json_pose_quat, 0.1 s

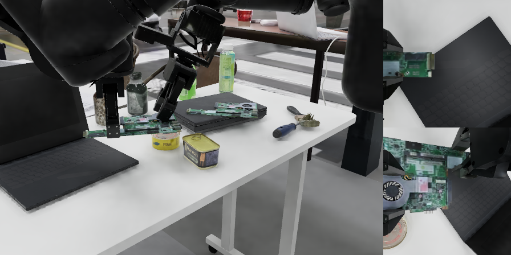R 455 59 121, 21 38 -90, 86 -51 -2, 50. L 458 186 115, 0 1 -100, 86 -51 -1, 36. Camera -190 567 413, 68 -63 -37, -68 -73 0
{"right": {"position": [0.455, 0.059, 0.121], "rotation": [0.118, -0.848, -0.480, -0.192], "gripper": 0.050}, "left": {"position": [0.458, 0.186, 0.115], "rotation": [0.004, -0.870, -0.493, -0.001], "gripper": 0.036}}

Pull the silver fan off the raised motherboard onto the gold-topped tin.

{"right": {"position": [0.455, 0.061, 0.140], "rotation": [0.120, -0.847, -0.481, -0.193], "gripper": 0.036}, "left": {"position": [0.458, 0.188, 0.113], "rotation": [0.005, -0.869, -0.494, -0.001], "gripper": 0.020}}
